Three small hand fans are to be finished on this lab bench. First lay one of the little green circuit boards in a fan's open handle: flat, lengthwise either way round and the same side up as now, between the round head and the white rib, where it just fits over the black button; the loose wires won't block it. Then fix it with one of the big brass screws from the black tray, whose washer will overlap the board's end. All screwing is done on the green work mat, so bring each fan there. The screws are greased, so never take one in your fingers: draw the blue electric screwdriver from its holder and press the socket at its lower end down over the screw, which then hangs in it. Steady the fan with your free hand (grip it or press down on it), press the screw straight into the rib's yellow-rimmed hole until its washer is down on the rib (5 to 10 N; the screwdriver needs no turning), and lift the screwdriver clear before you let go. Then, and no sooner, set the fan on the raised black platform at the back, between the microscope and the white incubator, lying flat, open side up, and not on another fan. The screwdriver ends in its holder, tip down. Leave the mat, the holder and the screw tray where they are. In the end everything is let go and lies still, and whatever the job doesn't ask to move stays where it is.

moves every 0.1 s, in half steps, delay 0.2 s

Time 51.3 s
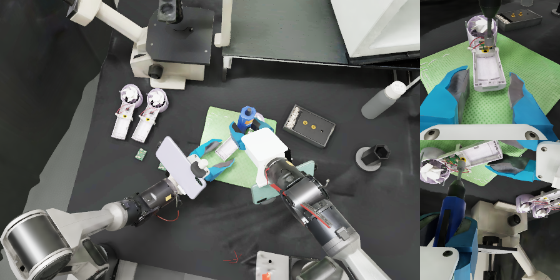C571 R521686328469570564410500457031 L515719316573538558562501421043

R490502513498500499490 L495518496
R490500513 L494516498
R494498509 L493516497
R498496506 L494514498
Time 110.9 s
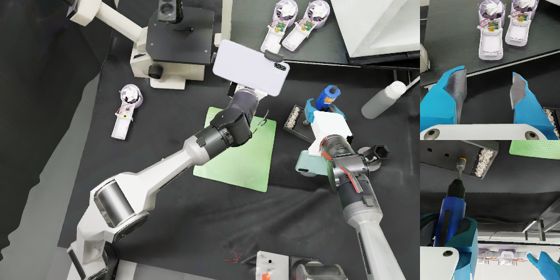C571 R576691345507568573400501509031 L536681366533548581592502461051

R500502504 L450504454492496503494
R500504506 L437512449490496504500
R500504504 L430522444485494505500
R500504504 L426530442483492506500
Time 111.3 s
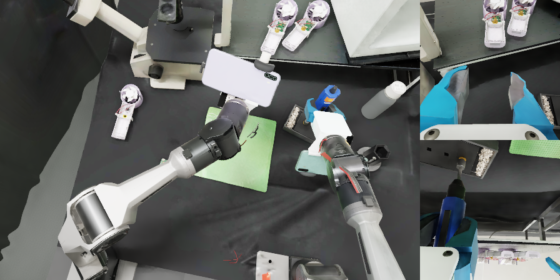C571 R577691345507567573400501509031 L529680359532550580592501462046

R499504504 L424536443480492507500
R500502504 L446528459486496507500
R500502504 L446530459486496507500
R500502504 L436534455484496509500
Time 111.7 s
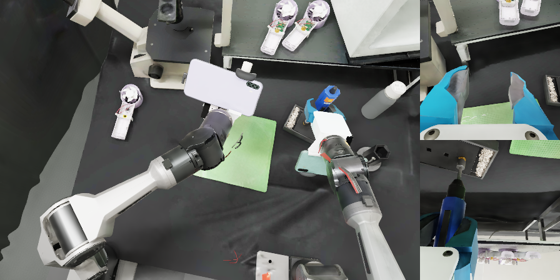C571 R577691345507567574400501509031 L519684350529558576593500465046

R499502504 L424540448478494511500
L437532459484494509500
L437534459482494508500
L432538455481494510500
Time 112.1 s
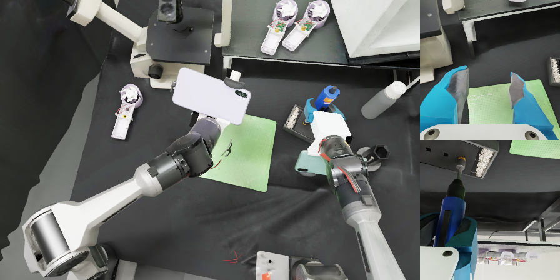C571 R577692345507567574400501509031 L512688343527565571594500465046

L422544447478494511500
L435536457481494510500
L434538454481494510500
L431540451481496510500
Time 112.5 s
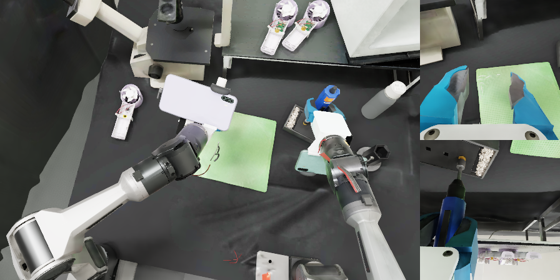C571 R577692345507567574400501509031 L503692336523573565594500467046

L424544443478496511500
L437538453481496510500
L435538452481494510500
L430540448478494511500
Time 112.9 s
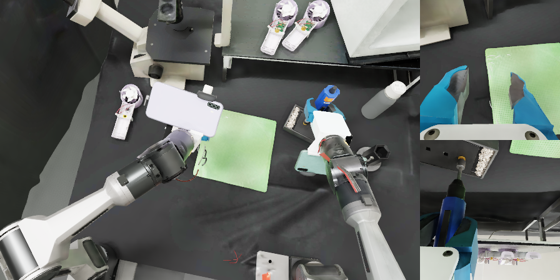C571 R577692345507567574400501509031 L494697329519579558595500468046

L423546441476494512500
L434538450479496509500
L435540448479496509500
L432542444478496511500
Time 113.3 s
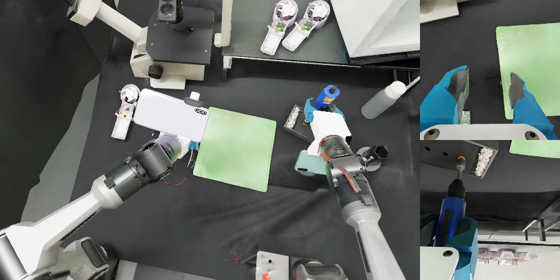C571 R576692345507567574400501509031 L485701322515585550596500470046

L428544439477496510500
L436538444479496509500
L450544452482498508500
L463546459484498507500
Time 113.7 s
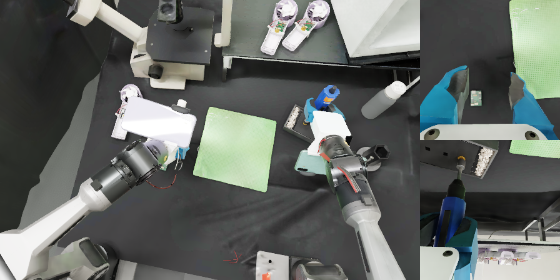C571 R576692345507567574400501509031 L476706315512590542596501472046

L467548463486500507500
L478532474491500505500
L485526479493500501500
L488522482
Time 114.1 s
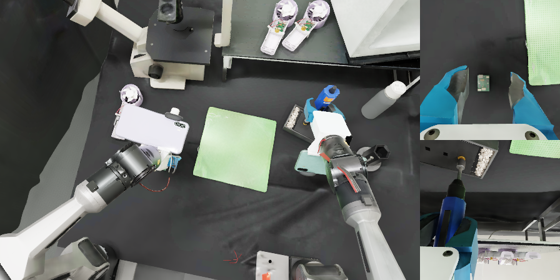C571 R576692345507567574400501509031 L471712310508593536596502472046

L486524481493500501500
L486524481493500501500
L487522484495500502500
L487522484495500502500
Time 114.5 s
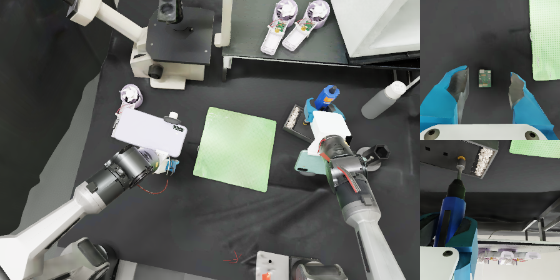C571 R576692345507567574400501509031 L470715309509594534596501471046

L487522484495500502500
L489518485
L490514487
L491508490
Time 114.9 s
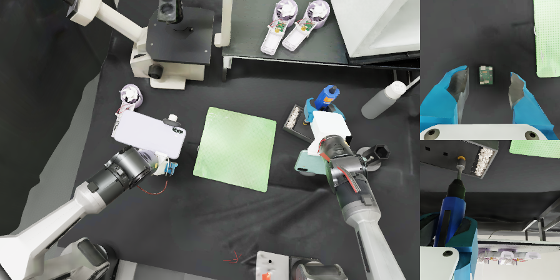C571 R576692345507567574400501509031 L469717307508594532596502471046

L493506491
L493506491
L493506491
L494506493
L496504494
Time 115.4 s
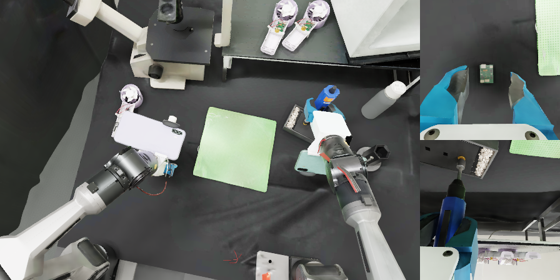C571 R576692345507567574400501509031 L469718307508594532596502471046

L497502497
hold
hold
hold
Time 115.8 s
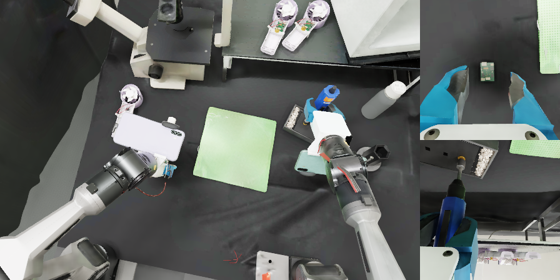C571 R576692345507567574400501509031 L468718306508595531596502471046

R502506501498500499490 L495512496497498501500
R501512503496500500490 L492522493
R501514503 L494524493497498503500
R502508501 L500522500
R502504501 L506518507501500498500
R502504501 L506520511
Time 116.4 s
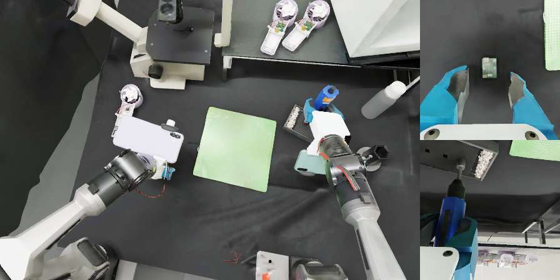C571 R576693346507568573400502508031 L467721305507595530596502471046

R503504499 L504520510503500499500
R503500499 L504516506
R503494499 L502512505
R503496499 L500508504
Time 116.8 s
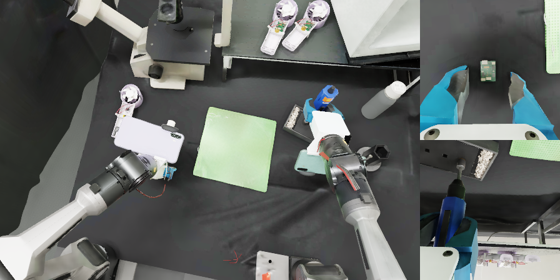C571 R576693346507568573400502508031 L468723305508595531596501471046

R503496499 L500506506
R503496499 L498506506
R503496499 L498506506
R503496497 L499504504
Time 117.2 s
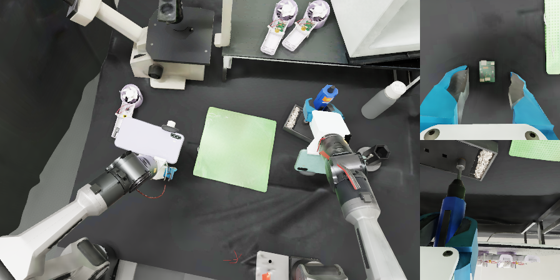C571 R576693346507568573400502508031 L468724306509595531596500472046

R503496497 L499504504
R503496499 L499502504
R503496499
hold
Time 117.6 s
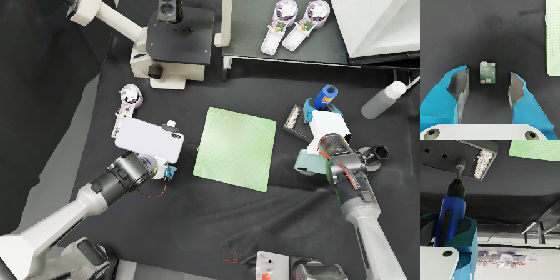C571 R576693346507568573400501508031 L468724306508595531596501472046

hold
hold
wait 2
L499502497500500500460
L499502497500500500460
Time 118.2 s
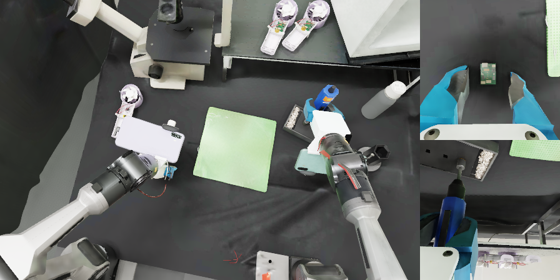C571 R576693346507569572400501508031 L468724306508595531596501472046

L501500496498500499470
L504500495499500497483
L503498497499500497483
L503498497499498497483
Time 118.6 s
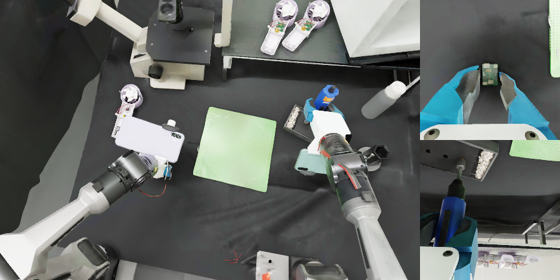C571 R576693346507569572400501508031 L467724307507595531596502472018

R499492502504500500490 L509474506501500496490
R499486502 L514448514505500493490
R500482500506500500490 L517426522507500492490
R498478499507498499490 L515414528510500491490
R499478497507498499490 L480426529505496498490
R500480496507498499490 L446442528499492502490
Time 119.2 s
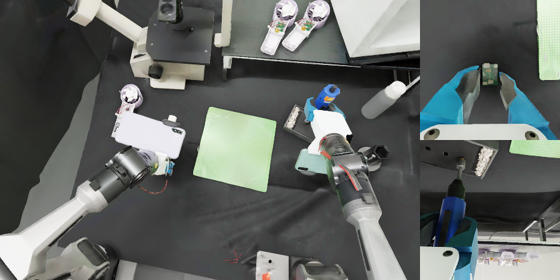C571 R577690346507567574400501509031 L471717309511594533596499472018

R500482496506500500490 L422456527496488505490
R484464498506496500490 L419470530496492505490
R470444499506492500490 L426480535498496506490
R460428503506490500490 L429486538499498504490
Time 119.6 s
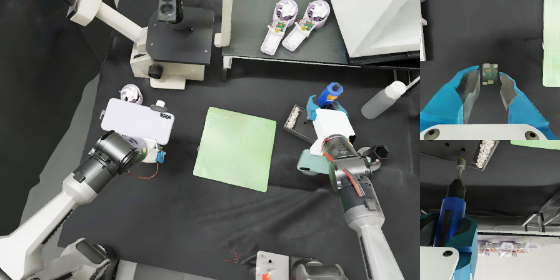C571 R577686345507565576400501509031 L461710315507594532598500478018

R464434505507490499490 L447490530
R463464491503490499490 L448492537
R460494475496488499490 L443490546501500503490
R460512466492488499490 L439490555
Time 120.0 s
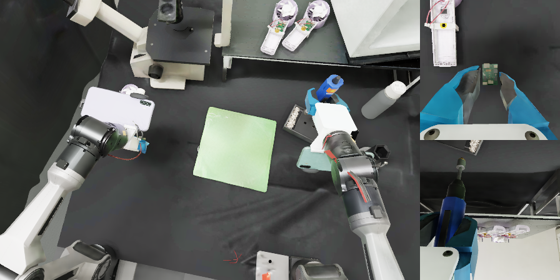C571 R571676345504562578400501504031 L451710320506595531598501480018

R457518463492486499490 L436490563
R456520461492486499490 L440490569
R458524459492486499490 L444490570
R444520456494482500490 L465494559504508501490
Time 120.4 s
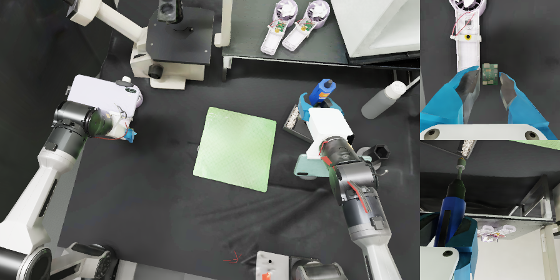C571 R565676340499565576400502497031 L440710329505595530598501481018

R431514451496478500490 L485500548504510501490
R423508450496476499490 L500502543504510501490
R440508461498480499490 L503496536504508500490
R440508461498480499490 L504496538504504500490
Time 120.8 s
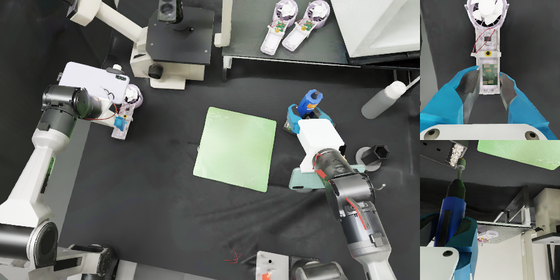C571 R556677333491566574401502486031 L436712337505595529597502478018

R437510458498478499490 L505496545506504500490
R426510449496474500490 L506500550506502500490
R445510460496480499490 L503496540506502500490
R440512467496480499490 L500490528506500500490
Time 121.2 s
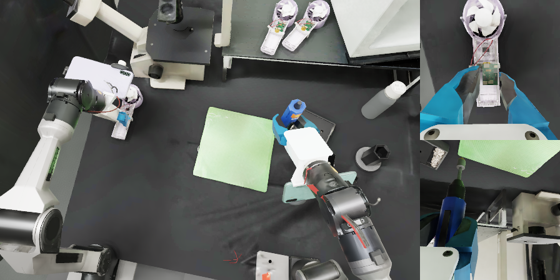C571 R545676326482566573403502474031 L437715342506595529597501476018

R431512472496478499490 L500486517
R426512475496476499490 L498484514
R437510496496480499490 L499484513
R450506517498484499490 L499484513
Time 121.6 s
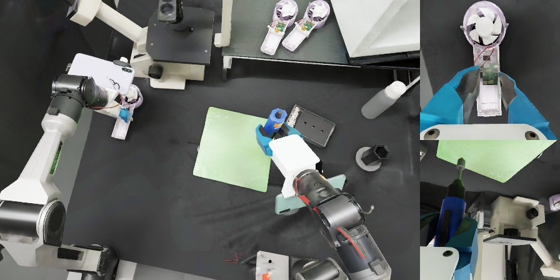C571 R534677321473567569408501462031 L437715344506595529597501476018

R459504527499488497490 L498488510
R463498528501490498490 L498492506
R469494529504492501490 L499494504
R471494525504492501490 L497496501
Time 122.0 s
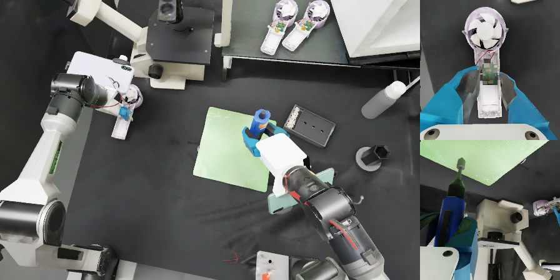C571 R528679323469570565410502456031 L437714345506595531597502476018

R474494522504494501490
R478494523
R480494522504496501490
R477494521504494501490
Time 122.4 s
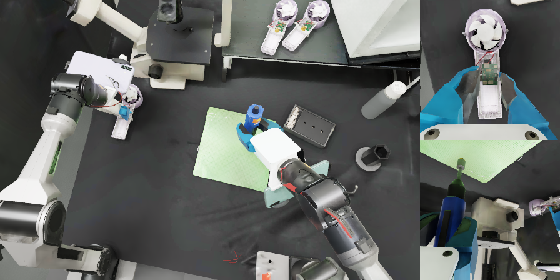C571 R525678325467570564412502453031 L437714345506595531597502476018

R480496518504496501490
R485496516
R490496513
R491496511
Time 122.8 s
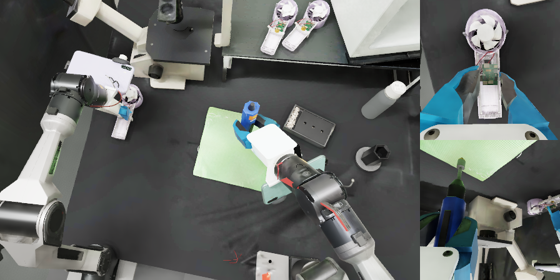C571 R523678326466570563413502451031 L437714345506595532597502476018

R492496510
R492496510
R493496508
R496498505
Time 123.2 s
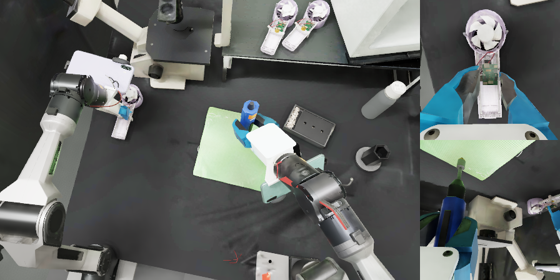C571 R522678327466569564413502451031 L437714345506595532597502476018

hold
hold
hold
hold
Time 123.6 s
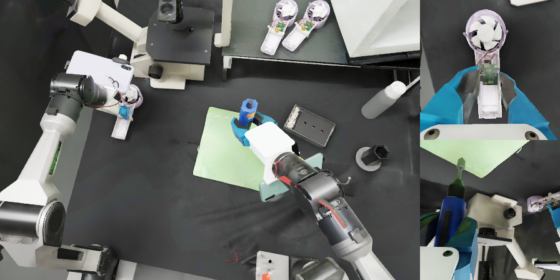C571 R521678328465568564413502451031 L437714345506595532597502476018

L502512501
L501520503
L501524503
L501518507
L502514512
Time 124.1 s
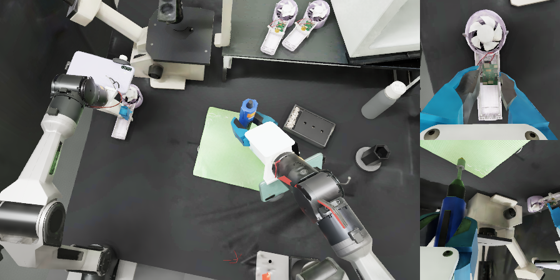C571 R522678328465568564413502451031 L437715346506594532597502476018

L503512514
L504508517
L504504517
L504504517
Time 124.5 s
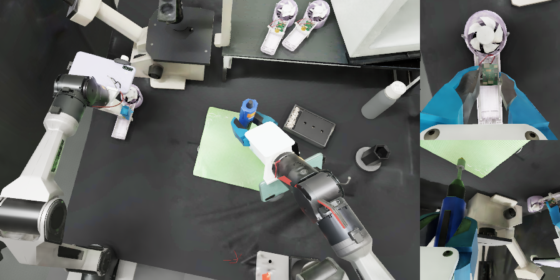C571 R522678328465568564413502451031 L438716348506594532597502476018

L504506510
L503508503
L503508499
L503508499
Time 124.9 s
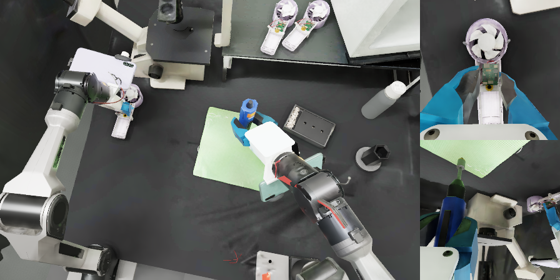C571 R522678328465568564413502451031 L438716350506594533597502476018

L503506499
L503506499
L503506499
L501506496
L501504496
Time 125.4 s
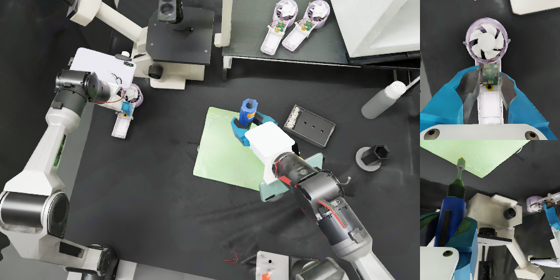C571 R522678328465568564413502451031 L438716350506594532597502476018

hold
hold
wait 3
L500500500500500500514
L500500500500500500508
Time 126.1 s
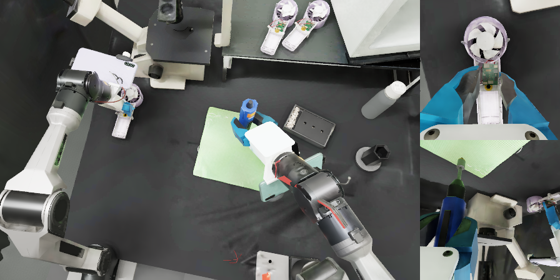C571 R522678328465568564413502451031 L438717350506595532597502475018

hold
hold
hold
hold
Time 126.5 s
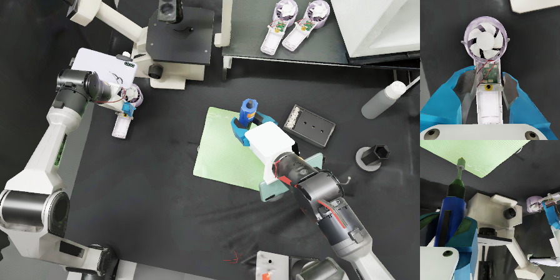C571 R522678328465568564413502451031 L438717350506595532597502475026

hold
L497476481505500498500
L492450462512498496500
L489460448524494494534
L489478448531490493534
L490496459539488490519
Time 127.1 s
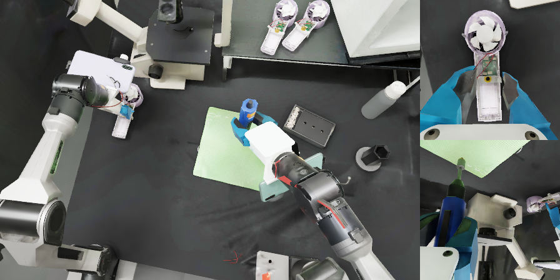C571 R522678328465568564413502451031 L437712344507593536597502476040

L490498470543486489500
L490490481548488489500
L489486485548488489500
L488484487545490490500
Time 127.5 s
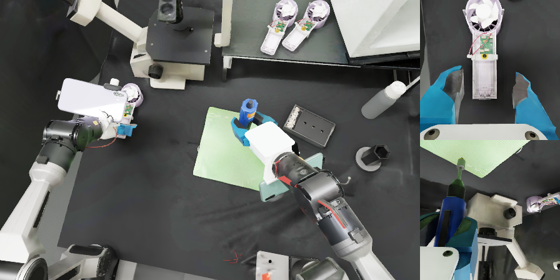C571 R522678328465568564413502451031 L437714335509584553598502481059

L490484487542490491500
L491486490542492491500
L491488490542492493500
L488494493538494496500
